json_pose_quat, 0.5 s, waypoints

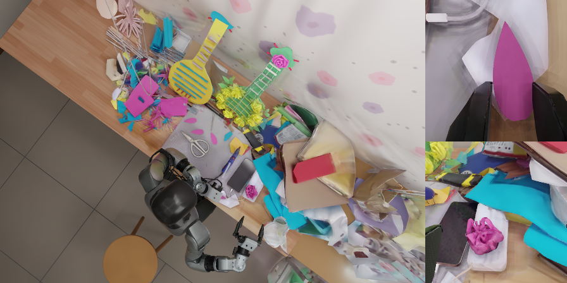R 175 -274 185, 88 40 -26, 40 -91 -6, 82. L 128 -101 20, 17 -62 -77, -95 -31 5, 24. Camera 219 21 1373, 5 6 -100, 74 -67 0
{"right": {"position": [0.175, -0.274, 0.185], "rotation": [0.148, -0.781, -0.144, -0.589], "gripper": 0.082}, "left": {"position": [0.128, -0.101, 0.020], "rotation": [0.217, 0.766, -0.545, 0.263], "gripper": 0.024}}

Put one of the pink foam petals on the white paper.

{"right": {"rotation": [0.149, -0.781, -0.144, -0.589]}, "left": {"position": [0.131, -0.109, 0.017], "rotation": [0.225, 0.756, -0.555, 0.264], "gripper": 0.019}}
